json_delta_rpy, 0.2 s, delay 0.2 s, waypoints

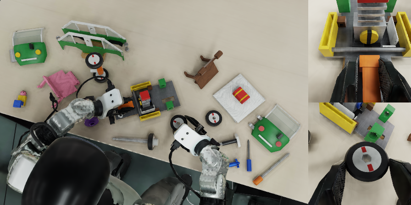R 275 -128 50, 48 69 -54, 87 -34 35, 51. L 286 42 28, 54 -68 -50, -79 -62 -1, 22. Camera 55 -128 928, 28 11 -95, 36 -93 0

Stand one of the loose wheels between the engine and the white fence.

{"right": {"position": {"x": 0.9, "y": 9.5, "z": 1.8}, "rotation": {"roll": -6.5, "pitch": -4.6, "yaw": 8.3}, "grip": 0.13}, "left": {"position": {"x": 1.1, "y": 0.1, "z": 0.0}, "grip": 0.00}}
